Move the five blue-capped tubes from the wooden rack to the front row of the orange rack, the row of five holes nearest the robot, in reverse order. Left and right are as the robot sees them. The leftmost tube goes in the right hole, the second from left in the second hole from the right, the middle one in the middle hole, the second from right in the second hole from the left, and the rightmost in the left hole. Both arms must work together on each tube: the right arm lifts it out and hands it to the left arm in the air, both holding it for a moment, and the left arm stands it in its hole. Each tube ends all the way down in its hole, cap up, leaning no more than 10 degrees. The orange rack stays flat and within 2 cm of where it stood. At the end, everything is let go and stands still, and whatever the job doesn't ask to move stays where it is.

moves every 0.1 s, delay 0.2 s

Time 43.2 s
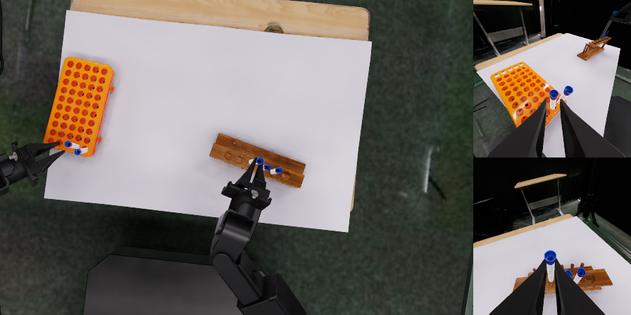C588 R512831258531536588591516461012e534845162 L395846266579541545551496414022e342826173

R461488502502479498500 L535487484502503501500
R456495499501475496500 L556495480501504500500
R463496499501477495500 L572495479502506498500
R461497499501476495500 L580493477502508498500
R459496500502475496500 L574492479502506498500
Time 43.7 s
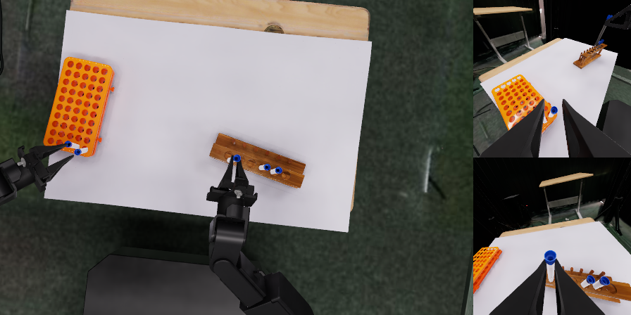C588 R497825259506535593598516488012e537843165 L407836263579541546551499414027e343827172

R461497500503476496500 L561491482503505499500
R463498500503477495500 L554491484502505498500
R462501501501476495500 L537495488501503499500
R464505503501477494500 L526494492
R467507505501478494500 L513495496
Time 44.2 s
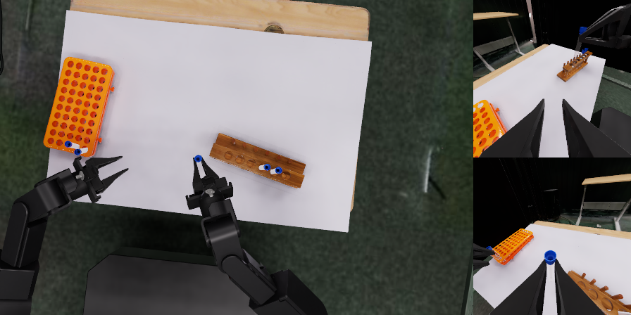C588 R475823259465532588594511533012e543838168 L437834256583539541545500410027e357837175

R465510504501478494500 L507496498
R467509505501479494500 L503498499
R466509504500479495500 L503498499
R474508506501485496500 L503498499
R482509506500489496500 L503498499
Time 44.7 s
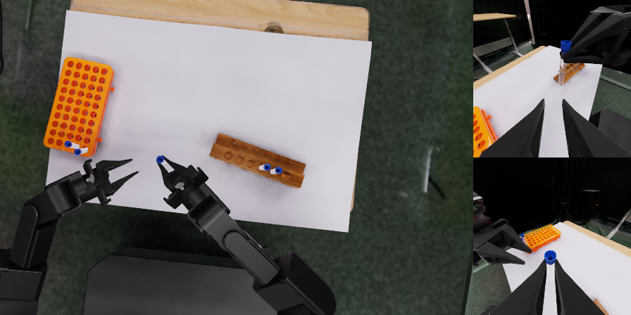C588 R455823258433532567572503570012e545830178 L441833254583538540544500410027e360839175

R487509502499494498500 L502498499
R493506502 L501499499
R496505500
R496505499
R496505499
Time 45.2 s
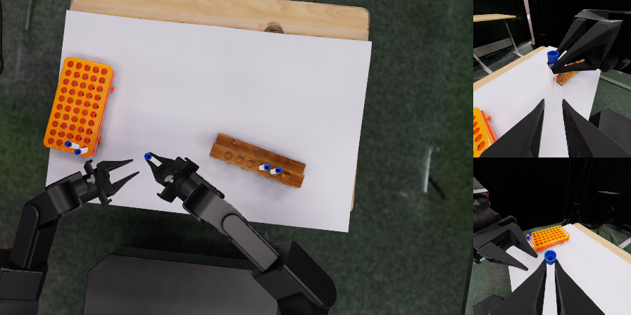C588 R450824260426533559562500578012e544826184 L442832254583538540544500410027e360839175

R496505499
R496504499
R498502500
hold
hold
hold
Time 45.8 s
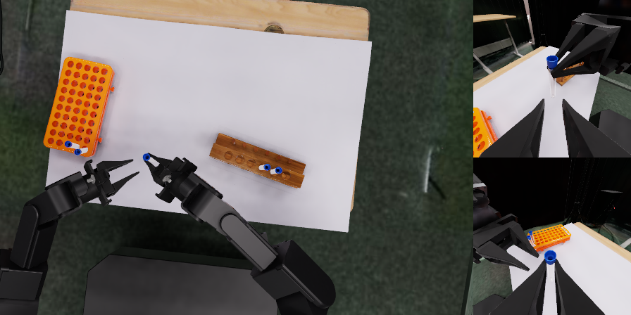C588 R449825260426534558562501579012e544826184 L442832254583538540544500410027e361839176

hold
L507501504
L514501509
L520499512
L519500514
L514503512
L512503510
